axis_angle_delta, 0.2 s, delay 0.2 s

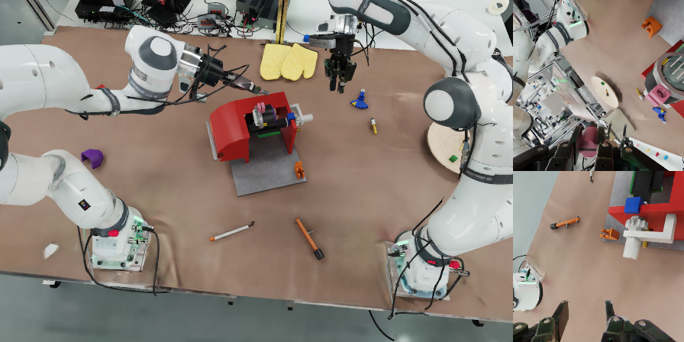R 459 -193 288, -60 -7 -80, 68 49 -55, 40. L 332 76 403, 0 -90 -43, 58 35 -73, 17. Camera -283 28 1110, 44 3 -90, 9 -100 1

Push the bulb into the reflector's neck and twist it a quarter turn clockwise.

right position: 2.5 -4.7 -4.2; rotation: 0.41 -0.21 0.89 10.7; gripper: 4.0
left position: -1.0 1.5 0.2; rotation: -0.50 0.83 0.27 11.4; gripper: 0.0
